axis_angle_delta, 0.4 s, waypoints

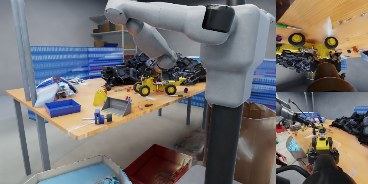R 380 -236 66, 61 62 -50, 71 -70 0, 56. L 501 -48 101, 76 -41 -51, 46 89 -3, 85. Camera -249 853 295, 67 -71 -23, -73 -68 0

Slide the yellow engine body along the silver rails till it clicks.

right position: 0.0 0.1 0.1; rotation: 0.89 -0.45 -0.06 0.2; gripper: 1.5
left position: 2.2 -1.3 -1.6; rotation: -0.05 -1.00 -0.02 0.6; gripper: 8.6
